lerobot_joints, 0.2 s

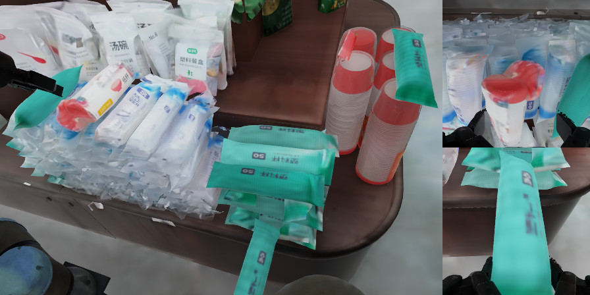R joints 163 -70 153 -185 -126 -108, 120 -79 104, 61 -2 -79, -4 -100 0, 67. L joints 72 -128 112 -103 -81 -15, 370 454 537, 49 2 -87, -1 100 2, 88. Camera -18 -220 965, 55 33 -77, 33 -93 -17
{"right_j1.pos": 162.6, "right_j2.pos": -70.3, "right_j3.pos": 153.5, "right_j4.pos": -185.4, "right_j5.pos": -126.4, "right_j6.pos": -108.4, "right_grip.pos": 76, "left_j1.pos": 72.4, "left_j2.pos": -127.6, "left_j3.pos": 112.3, "left_j4.pos": -103.4, "left_j5.pos": -81.1, "left_j6.pos": -14.6, "left_grip.pos": 100}

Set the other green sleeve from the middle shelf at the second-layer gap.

{"right_j1.pos": 160.0, "right_j2.pos": -69.5, "right_j3.pos": 153.9, "right_j4.pos": -188.4, "right_j5.pos": -125.3, "right_j6.pos": -111.5, "right_grip.pos": 31, "left_j1.pos": 72.4, "left_j2.pos": -127.6, "left_j3.pos": 112.3, "left_j4.pos": -103.4, "left_j5.pos": -81.1, "left_j6.pos": -14.6, "left_grip.pos": 100}
